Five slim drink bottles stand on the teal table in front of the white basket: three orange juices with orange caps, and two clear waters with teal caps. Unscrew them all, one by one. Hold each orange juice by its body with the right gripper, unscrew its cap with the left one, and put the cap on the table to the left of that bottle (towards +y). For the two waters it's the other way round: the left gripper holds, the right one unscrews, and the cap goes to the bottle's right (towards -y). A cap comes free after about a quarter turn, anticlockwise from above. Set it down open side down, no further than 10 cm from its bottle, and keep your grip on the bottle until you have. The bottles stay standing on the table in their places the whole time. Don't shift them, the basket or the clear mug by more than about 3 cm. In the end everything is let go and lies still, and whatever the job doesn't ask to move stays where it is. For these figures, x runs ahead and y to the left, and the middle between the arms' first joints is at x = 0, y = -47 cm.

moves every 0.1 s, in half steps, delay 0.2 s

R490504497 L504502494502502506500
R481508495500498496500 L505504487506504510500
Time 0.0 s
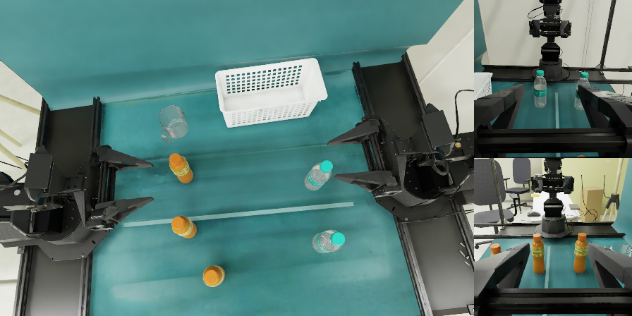C570 R545632298401494492491502600056 L461631287599495510510496401056

R467512488500496494500 L510504477510510520500
R455510486501496493500 L514496466512514523500
R445510481500496496500 L517494463514516529500
R437510478500494496500 L516498461515518533500
R434512475500494496500 L516502461518522534500
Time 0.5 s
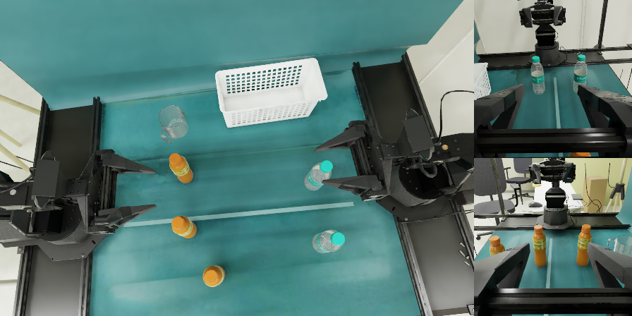C570 R539637296400501490490503599056 L463634283599508506505504400056

R434514475500494496500 L514502464517524532500
R434514475500496496500 L512504467511526532500
R434516475501496497500 L512502471505524533500
R431516474499496498500 L512504476504524531500
R431518474499496498500 L511504478508526529500
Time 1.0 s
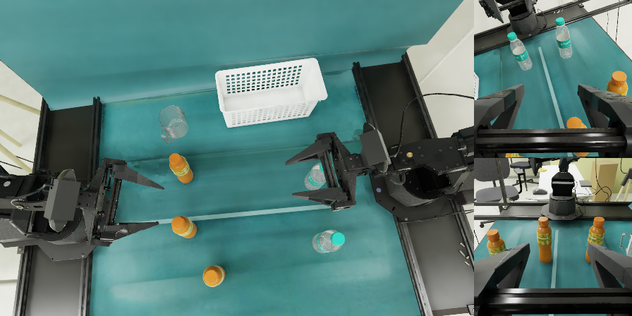C570 R524646291401510486487503599056 L465639275592539492483520404056

R432520471 L508508484509528529500
R432522471501496502500 L508508488509528527500
R455506479 L506500493502518516500
R458506481 L506500498502518514500
R447514476500498504500 L506506498505524517500
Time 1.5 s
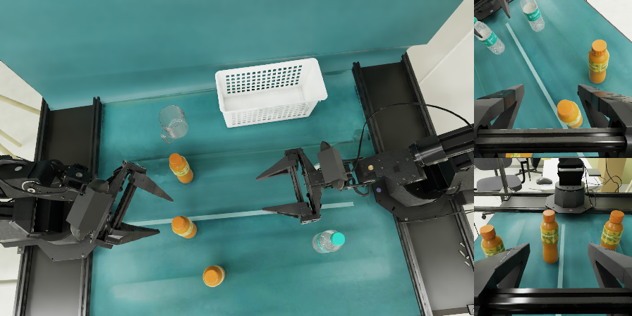C570 R511654286402514484484503599056 L466644272578559480460522411056

R459506480 L506502500503518514500
R459508478 L504504500501520513500
R450514477 L503508501504528516500
R461506479 L503504503501520513500
R459508480498498505500 L502506506501522513500
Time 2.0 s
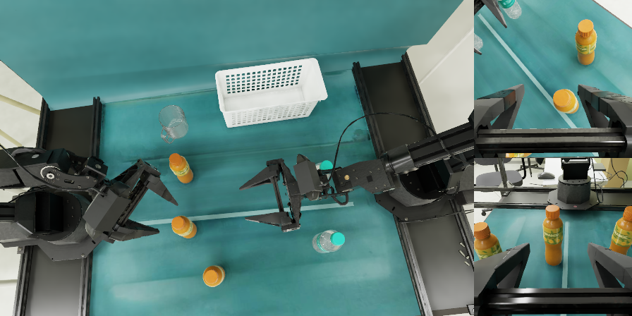C570 R501663282403516483484503599056 L466649272563572470440520423056

R452518478 L500512506503528514500
R463510483 L502504506502520510500
R463514483499500509500 L501506508500522511500
R457520485499500509500 L500512511501528513500
R467510488499500509500 L500508511500520511500
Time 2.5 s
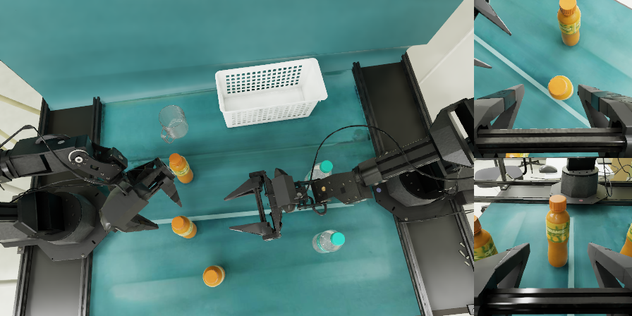C570 R493672278403516483483503599056 L466654274547580462425514436056

R472508490499498509500 L500506511499518509500
R473508492499498509500 L499506509501520508500
R474510493499498509500 L497506510500520506500
R477502496499500509500 L499502509500516506500
R480494499497500510500 L501498508500512504500
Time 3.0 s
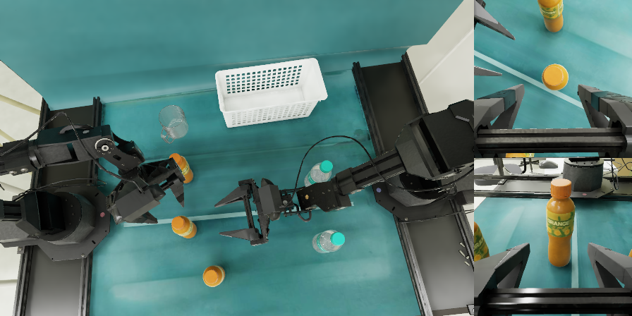C570 R487681276403516483483502598056 L464659276532584457414507449056

R486490502497498510500 L502496506499510503500
R488486503497498510500 L502494506498508501500
R488484507499500509500 L502494506500506500500
R486482508499502507500 L502492506500506500500
R486482508497502508500 L502492504500506500500
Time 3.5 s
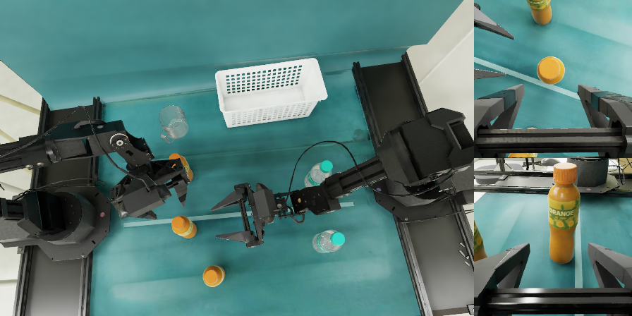C570 R485687276403515481481502598056 L463662278524586455410502457056

R488482507497500510500 L502492504498506501500
R490476506497500510500 L503488503
R491470506499500507500 L504488500
R493470505499502507500 L506486498
R493470503499502507500 L506486498
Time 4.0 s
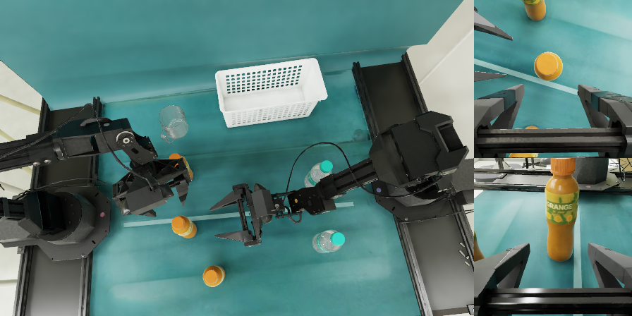C570 R484689276403514481481502598056 L463663279519587454408500461056

R493468505499502507500 L506486498
R493468503499500507500 L506486498
R494470502499500507500 L504488498
R494472502499500507500 L504490498
R497478503 L502492499
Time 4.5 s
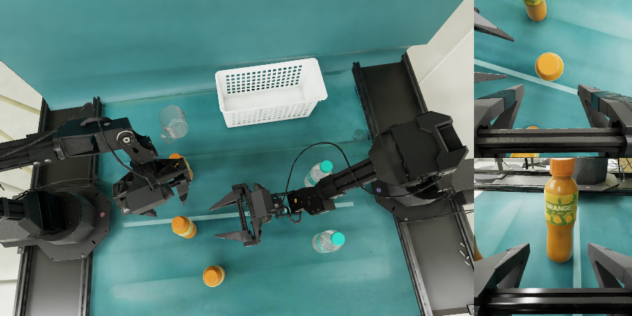C570 R484689276403514481481502598056 L463663279520587454408500461056

R499484503 L500496500
R499490503 L500496500
R499496498
hold
hold
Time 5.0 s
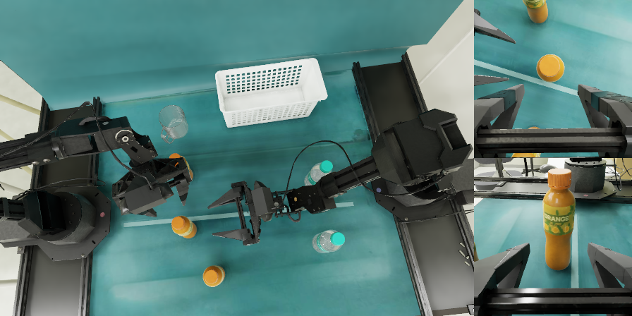C570 R483686277402511481481502598056 L463662279520586454408501461056

hold
R484506498 L504510494500502500489
R466512496498502501500 L510522487500502500489
R446522496 L513534479499502503494
R443538493 L508544473
R455536495 L503542475
R462534496 L500538478
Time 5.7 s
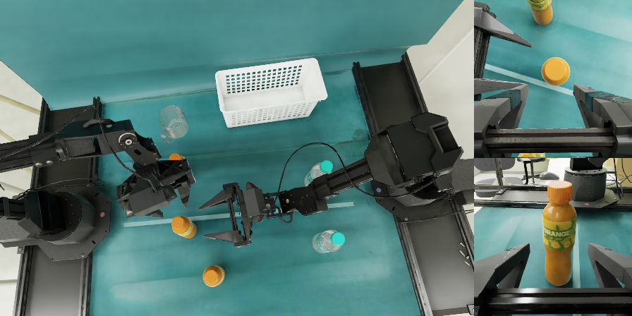C570 R476684275402508481482502598056 L466664278522586454408503461046

R466530496 L497536482
R469530498 L497534482
R473528498 L495532483
R482528499 L495526487
R487526499 L493524488
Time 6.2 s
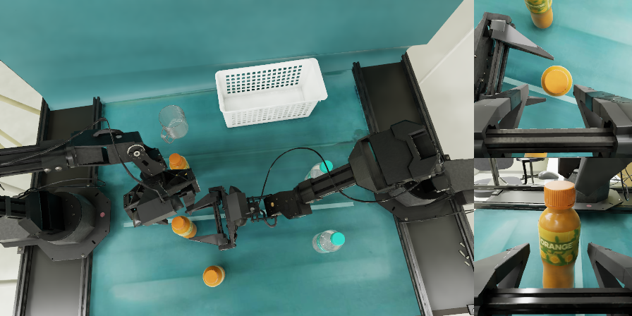C570 R468687274402508482482502598056 L467669275522586454408502461046

R487524499 L493524488
R484524498 L495524487
R484526498 L495524487
R487524499 L493522488
R491522499 L491520489
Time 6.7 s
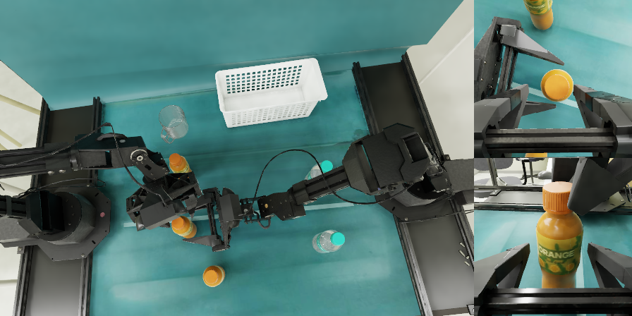C570 R464687273402508482482502598056 L468671273522586454408502461046

R496520502 L492516490
R499522503 L491516493
R501522502 L493514492
R501520502 L493514492
R501520502 L493512494
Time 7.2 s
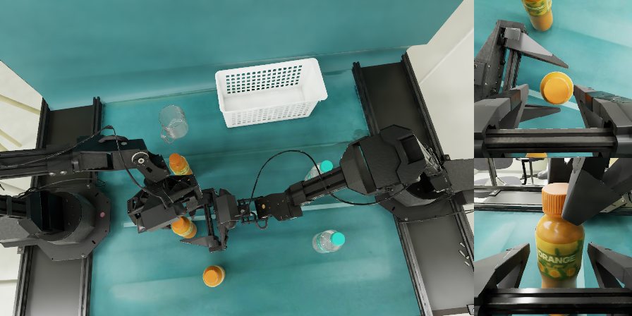C570 R463688273402508482482502598056 L468672273521586454408502461046

R501516502501500497460 L494508496
R498510501500500500460 L497502499
R501504502500500500460
R502504499500500500460
R502506499502500499460
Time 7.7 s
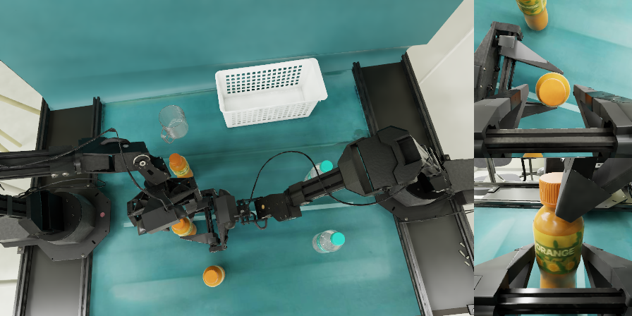C570 R463690273402509482482503598042 L467673272520586453408501462046

R502506499502500499460
R502504499
R502504499
R502504499
R502504499
R501504502
R501504502
R502504499
hold
R500502500500500500515 L500500500500498500510
R500502500500500500515 L500500500500498500510
R500502500500500500512 L500500500500500500506
R498492501
R498492501
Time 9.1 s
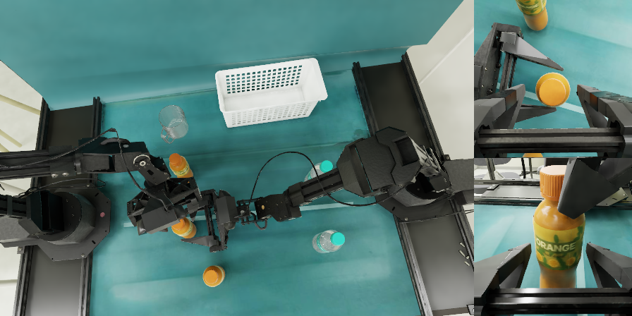C570 R463691273402510482482502598054 L467674272520586453407500462055

R500494500
R498492501
R517490504 L498490505
R533490506 L496480512
R551476509 L493466520
R558460511 L496454528
R549462508 L497458525
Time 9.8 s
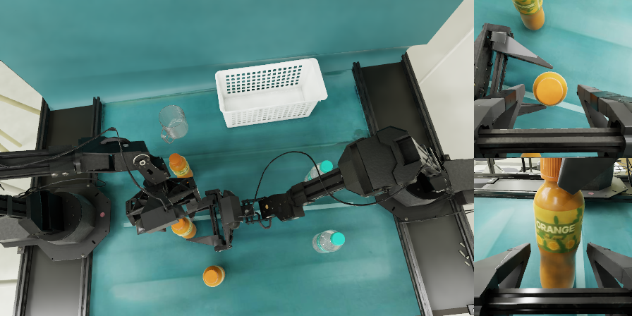C570 R468693274402512482482502598055 L466672273518586453407499463055

R542468507 L498464520
R537470506 L499468520
R532470504 L501470519
R528474504 L500474515
R522474502 L502476514
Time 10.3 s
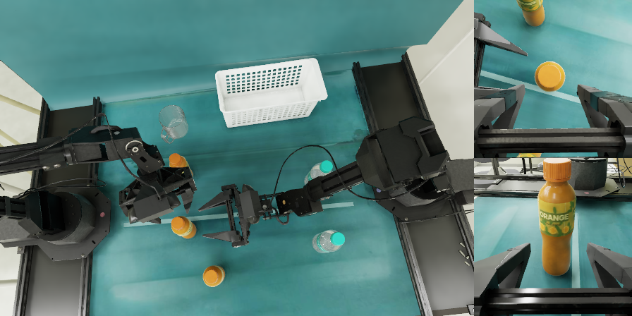C570 R478689276402511482482502598055 L465666276518586453407499463055

R518476501 L501478513
R518480501 L501480513
R518480501 L503480512
R516480502 L503480512
R511480500 L502482510
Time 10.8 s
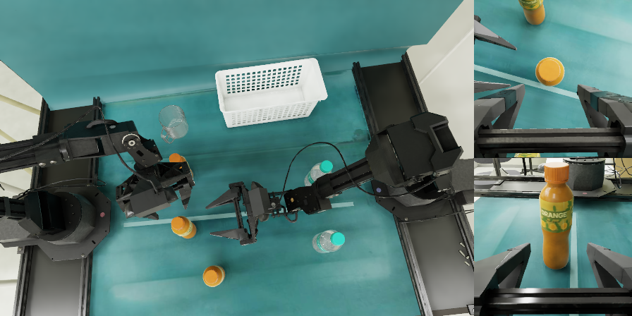C570 R482687277402511482482502598055 L464664278518586453407499463055

R506484500 L501486508
R504484498 L503488507
R502488499 L505488507
R501486497 L505488507
R502488499 L502488506
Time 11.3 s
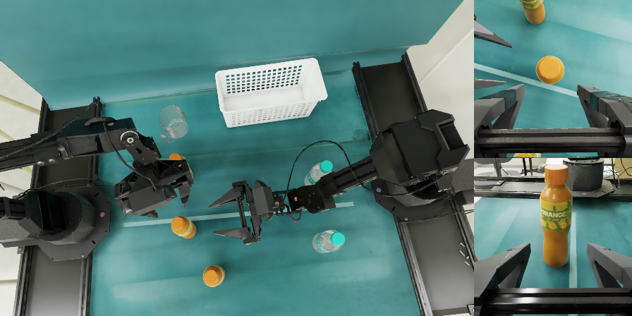C570 R483687278402511482482502598055 L464663278518586453407499463055

R502488499 L502492504
R501490497 L502496504
R499494498
hold
hold
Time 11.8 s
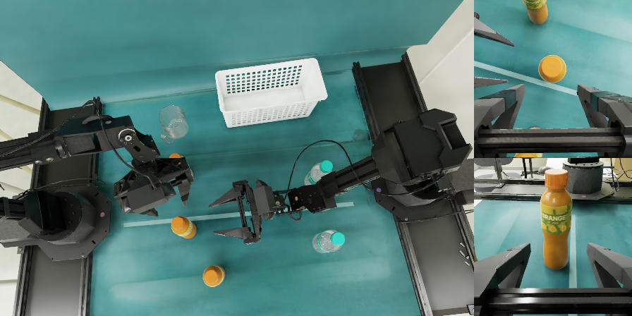C570 R483685278402509482482502598055 L464662279519586453407500462055

hold
R481504497 L502512495500498500490
R465510493 L504522488500498500490
R443520488 L504534477500500500494
R436532487 L502544469
R448530489 L499540472
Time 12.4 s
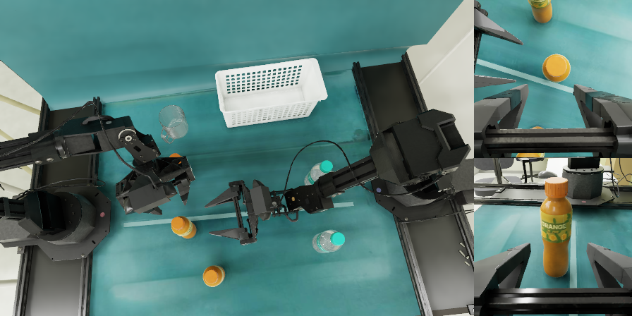C570 R479684277402508482482502598055 L466663279522586455408502460046

R455526490 L498538475
R459524491 L498536479
R464524491 L498534479
R469522493 L496530480
R477518496 L495524483
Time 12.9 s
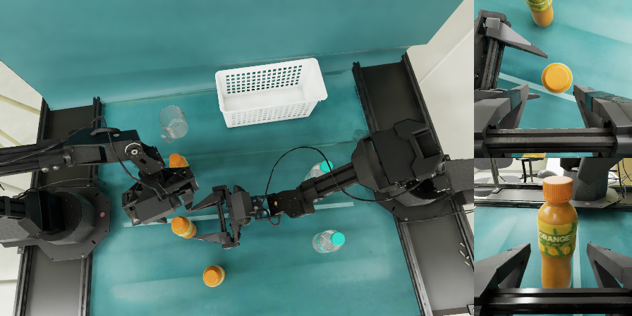C570 R469687275402508482482502598055 L467668275522586455408503460046

R481518495 L494522485
R481518495 L494522485
R479516496 L494524485
R478516494 L493524483
R479514496 L493524483
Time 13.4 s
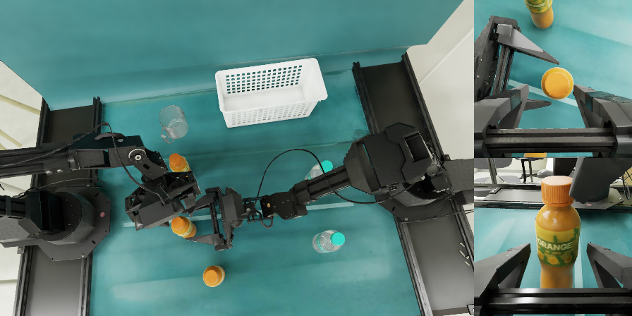C570 R466688274402508482482502598055 L468671274522586454408503460046

R486516497 L492520486
R492514497 L491516489
R495514498 L492516490
R495514498 L492516490
R494514500 L493510492
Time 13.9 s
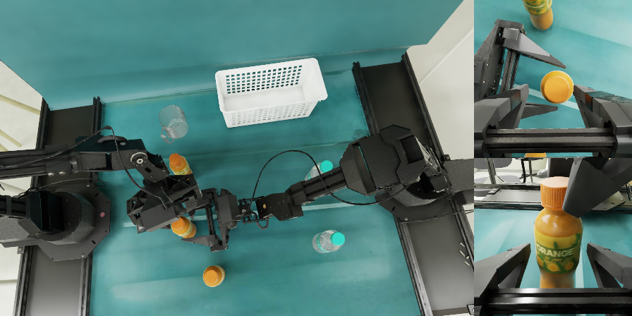C570 R464688274402508482482502598055 L468672273522586454408502460046

R494514500 L496504495
R497510499499500498460
R498506501499500498460
R500502500499500498460
R500502500499500498460
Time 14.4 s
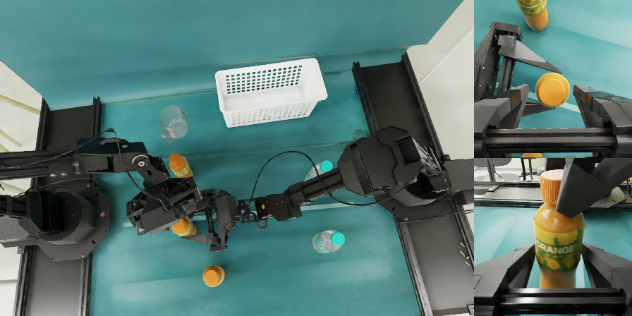C570 R463690273402509482482502598042 L467674272520586453408501461046

R500502500498500501460
hold
hold
hold
hold
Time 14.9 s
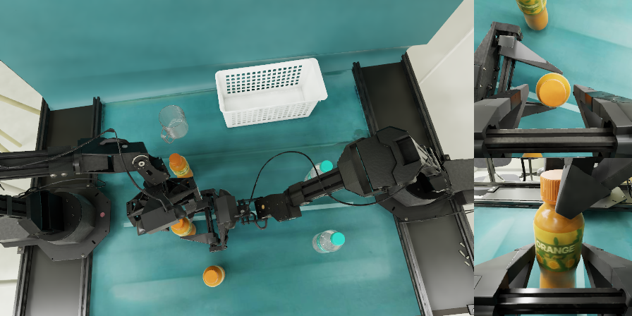C570 R463690273402509482482502598042 L467674272520586453408501462046

L500500500500500500460
L500500500500500500460
L500500500500500500467
L500500500500500500474
L500500500500500500474
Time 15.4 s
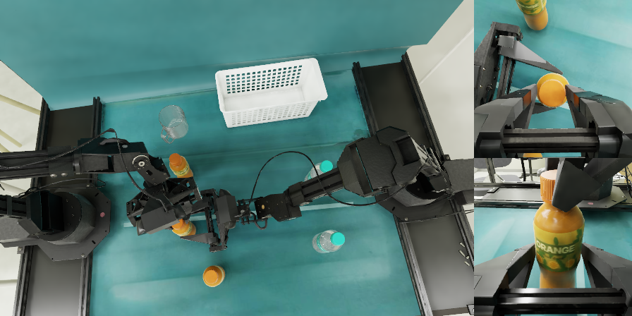C570 R463690273402509482482502598042 L467674272520586453408501462027

L500500500500500500474
L500500500500492500490
L498500501500484500490
L498500501500470500490
L499500503500460500490
L499500503502456499490
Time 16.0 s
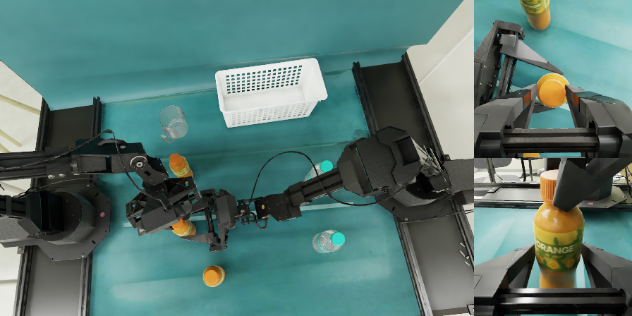C570 R463690273402509482482503598042 L467674272524586455411501454027

L500500500502456499490
L498500501502456499490
L498500501502458499490
L499498503502458499490
L499500503502458499490
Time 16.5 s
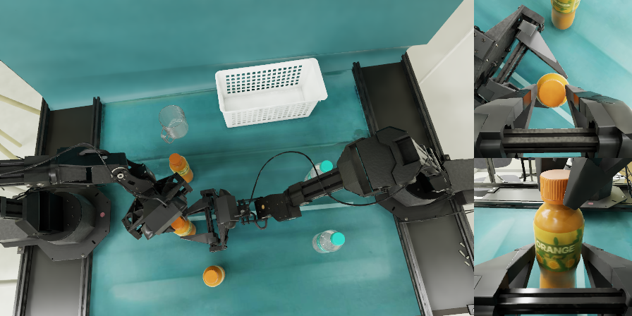C570 R463690273402509482482503598042 L468674272538586466433500425027

L499498503504458498490
L499498503504460498490
L499498503504460498490
L499500503504460498490
L499498503504460498490
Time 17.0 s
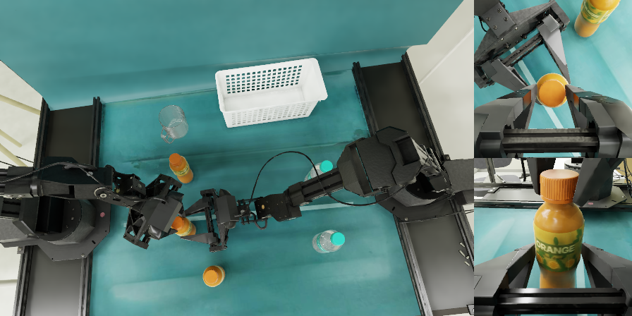C570 R463690273402509482482503598042 L468673273548586481464500407027

L498498501506462498490
L498498501506464500490
L498496501506464500490
L498496501506464500490
L498498501506464500490
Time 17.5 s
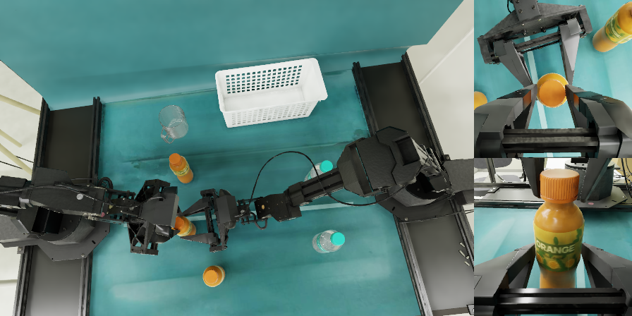C570 R463690273402509482482502598042 L468673273551586498498499400027

L501498502506464500490
L501498502506462500490
L500498500507462501490
L500498500505462502490
L500500500505460502490
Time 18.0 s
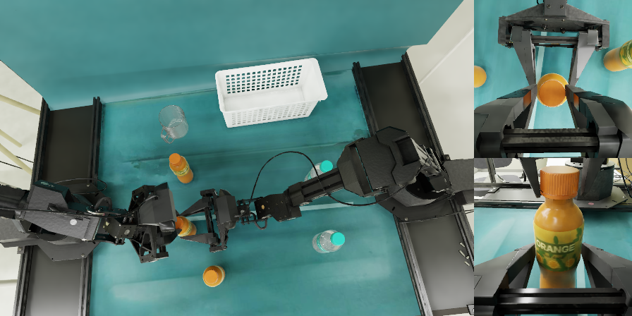C570 R463690273402509482482502598042 L468673274550585513527499404027

L500500500505460502490
L500502500505464502490
L500502500503468501490
L499494498503482501490
L500484500503492503490
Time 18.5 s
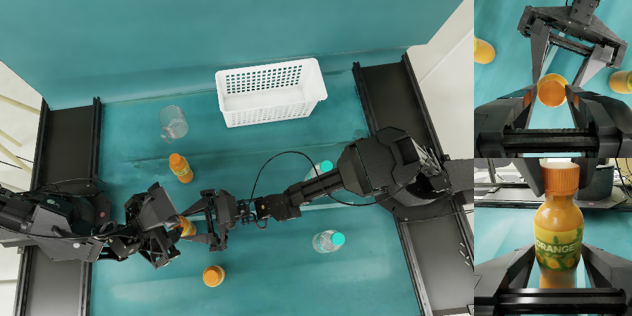C570 R463690273402509482482502598042 L468672275542585530558499419027

L501472497
L501460497
L501468497
L504476498
L507482501
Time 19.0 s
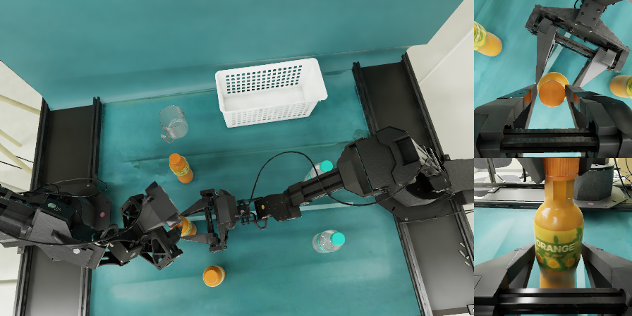C570 R463690273402508482482502598042 L467669274538587532561502421027

L509484501501502493490
L512484502501502493490
L510484503502502495490
L510486503
L507490501
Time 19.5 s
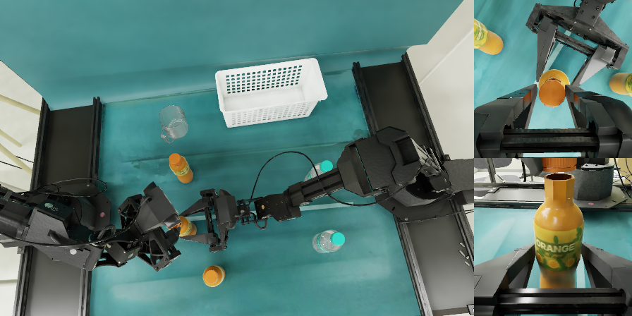C570 R463690273402508482482502598042 L467668274539586532561502421027

L503494501
L503496501
hold
hold
hold
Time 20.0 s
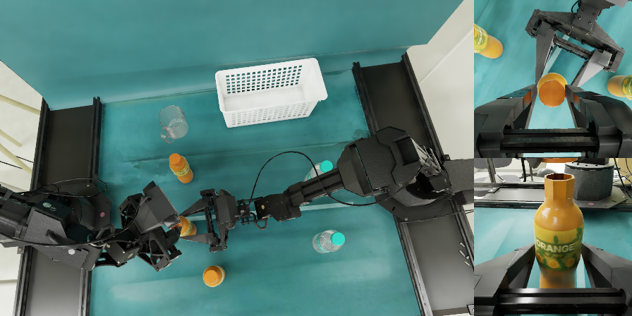C570 R463690273402508482482502598042 L468667274540586532561502420027

hold
L480500498500504500490
L457502496498508501490
L435520494498514501490
L425542492499518503490
L441540494501514502490
L453556495502512504490
